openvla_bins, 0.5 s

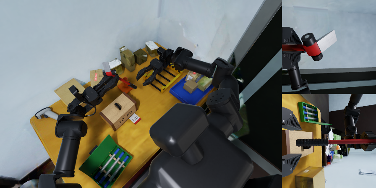R -1 -79 977, -71 70 -13, -67 -60 44, 54. L -126 -88 771, 72 -68 17, 67 61 -42, 14. Camera 1002, 0 -56 -83

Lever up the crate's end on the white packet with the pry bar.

119 135 125 127 126 127 130 128 128 128 128 128 128 0
